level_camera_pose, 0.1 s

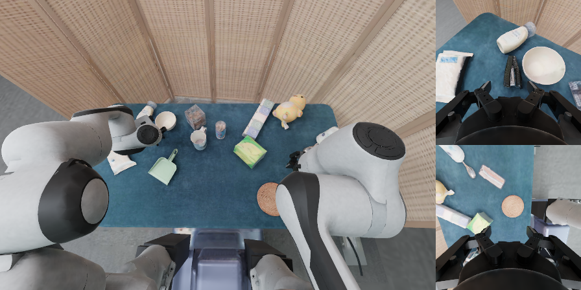R 234 552 104, 0 100 0, -5 0 -100, 85. L -349 793 388, -31 86 41, 82 3 57, 85. Camera 869, -1 92 39, 100 1 0
R558638276500600500495500400085 L413698347469586541582503557085

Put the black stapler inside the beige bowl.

L413704349472586542583500556085
